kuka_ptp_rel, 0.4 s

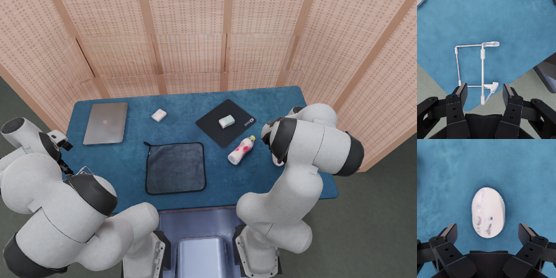R joints -37 8 11 -148 -4 156 -62, 402 -437 77, 0 0 -100, -9 -100 0, 85. L joints 27 -21 19 -148 8 128 33, 286 545 241, 0 0 -100, -62 -78 0, 51. Camera -183 -26 1176, 53 -3 -85, -6 -100 0

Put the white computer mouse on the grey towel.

R: PTP_REL {A1 0.98, A2 8.50, A3 -2.00, A4 1.78, A5 -3.72, A6 6.51, A7 1.47}
L: GRIP(50.7)
